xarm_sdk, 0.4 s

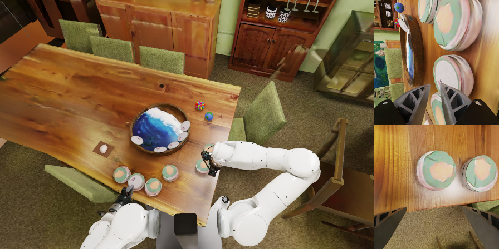R 344 -145 129, 19 5 -98, 91 -39 15, 81. L 242 326 86, 84 -23 -49, -48 12 -87, 14. Camera -117 -8 1259, 56 1 -83, -1 -100 -2
right.set_servo_cartesian([343.5, -144.7, 129.0, 171.0, -6.9, 68.1])
right.set_gripper_position(850)
left.set_servo_cartesian([241.9, 326.2, 85.7, -119.4, -0.5, -105.2])
left.set_gripper_position(143)

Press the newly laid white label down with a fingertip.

left.set_servo_cartesian([267.7, 328.3, 70.7, -128.5, 0.6, -113.9])
left.set_gripper_position(64)
